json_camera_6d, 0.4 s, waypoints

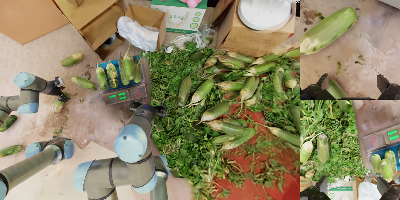R 6 12 609, 16 -31 94, -98 -17 11, 87. L -576 -42 956, 8 17 98, 54 82 -19, 88. Camera 1029, -8 -18 -98
{"right": {"position": [0.006, 0.012, 0.609], "rotation": [-0.120, 0.936, 0.332, -0.979, -0.166, 0.115], "gripper": 0.087}, "left": {"position": [-0.576, -0.042, 0.956], "rotation": [0.836, -0.549, 0.032, 0.544, 0.818, -0.187], "gripper": 0.088}}

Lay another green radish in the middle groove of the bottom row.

{"right": {"position": [0.006, 0.012, 0.609], "rotation": [-0.120, 0.936, 0.332, -0.979, -0.166, 0.115], "gripper": 0.087}, "left": {"position": [-0.695, 0.013, 0.993], "rotation": [0.417, -0.899, 0.135, 0.905, 0.398, -0.149], "gripper": 0.088}}
